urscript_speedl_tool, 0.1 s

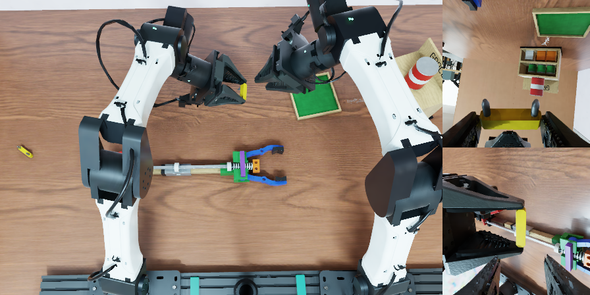R 67 684 383, -69 73 2, 72 68 -12, 32. L 15 725 386, 84 52 -13, 8 12 99, 41. Camera 905, -3 94 33, 100 4 0

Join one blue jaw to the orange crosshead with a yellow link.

speedl(in_tool([0.006, 0.000, 0.059, -0.03, -0.08, -0.01]), a=5) # right
rq_move(167) # right
speedl(in_tool([0.000, 0.000, 0.000, 0.00, 0.00, 0.00]), a=5) # left
rq_move(255) # left
